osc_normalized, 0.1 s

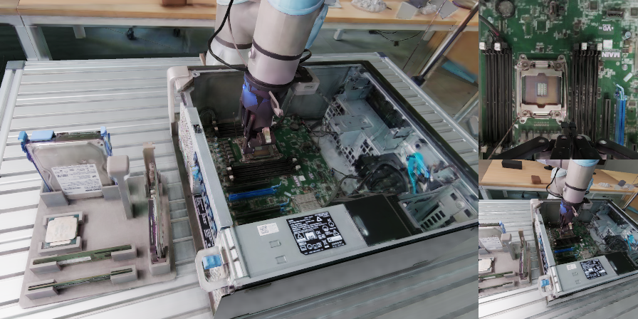R 369 -75 76, 0 1 -100, 100 0 0, 1. Camera 724 -273 496, -59 30 -75, 29 95 15

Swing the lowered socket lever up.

[0.000, 0.000, 0.000, 0.000, 0.000, 0.000, 1.00]
